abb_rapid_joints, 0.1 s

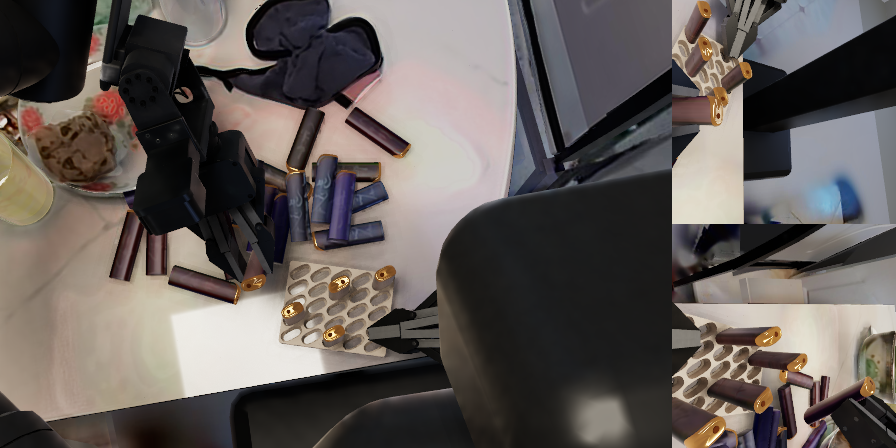R joints 22 -33 41 -121 15 17 35, 140 45 30, 8 82 -56, 100 -9 1, 0. L joints 91 139 48 -85 8 -60 -54, 221 168 115, -66 -23 -71, -12 97 -21, 21. Camera 69 109 874, 22 -3 -97, -15 -99 0
T_ROB_R: MoveAbsJ [22.2,-33.4,41.0,-121.2,14.9,17.0,35.4], vmax, fine, tool0;
T_ROB_R: g_MoveTo 0.0;
T_ROB_L: MoveAbsJ [91.2,138.6,47.9,-85.3,8.1,-60.0,-53.5], vmax, fine, tool0;
T_ROB_L: g_MoveTo 20.6;

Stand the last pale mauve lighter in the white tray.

T_ROB_R: MoveAbsJ [22.4,-33.4,41.1,-120.8,15.1,17.9,35.4], vmax, fine, tool0;
T_ROB_L: MoveAbsJ [92.9,143.9,43.8,-80.7,20.8,-56.7,-58.3], vmax, fine, tool0;
T_ROB_L: g_MoveTo 14.6;
